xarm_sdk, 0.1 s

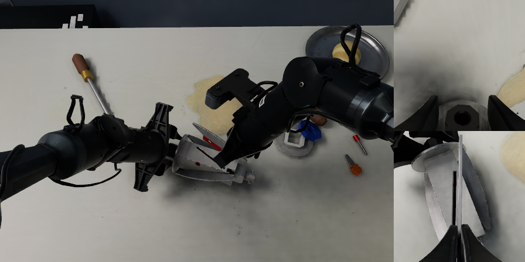R 329 -43 114, 6 36 -93, 70 -68 -22, 3. L 369 69 32, 35 -42 -84, 81 -31 49, 45. Camera 66 22 640, 49 -1 -87, -1 -100 0
right.set_servo_cartesian([328.6, -42.6, 114.4, -166.7, -17.3, 41.9])
right.set_gripper_position(22)
left.set_servo_cartesian([368.9, 69.5, 32.4, 149.6, 13.4, 61.5])
left.set_gripper_position(387)

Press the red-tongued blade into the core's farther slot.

right.set_servo_cartesian([329.6, -36.8, 108.6, -166.3, -18.0, 41.8])
right.set_gripper_position(0)
left.set_servo_cartesian([367.1, 66.3, 32.3, 149.4, 13.5, 60.7])
left.set_gripper_position(396)
